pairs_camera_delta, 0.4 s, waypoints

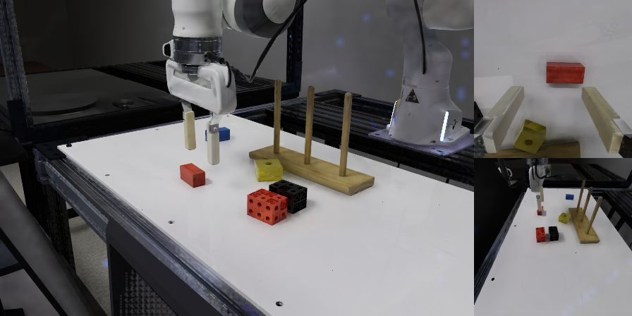R -70 -15 869, -1 93 37, -56 -31 77, 76. Camera 352, 0 -94 -34

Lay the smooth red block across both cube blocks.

position x=-20 y=+10 z=+16 rotation rx=-1.9 ry=+2.4 rz=+0.1 grip=+1
